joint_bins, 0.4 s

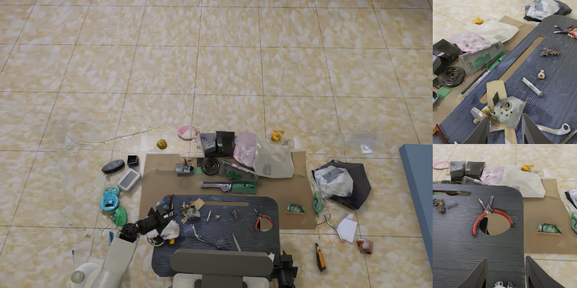R joints 48 -6 -1 117 -4 -5 2, 309 -234 158, 90 6 -44, 6 -100 0, 30. L joints -19 31 -4 -100 9 6 42, 457 218 170, 55 -71 -44, -80 -60 -3, 27. Camera 60 -2 1487, 49 3 -87, 4 -100 -1

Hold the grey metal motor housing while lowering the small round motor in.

135 127 129 116 129 143 129 85 148 136 113 151 125 108 155 75
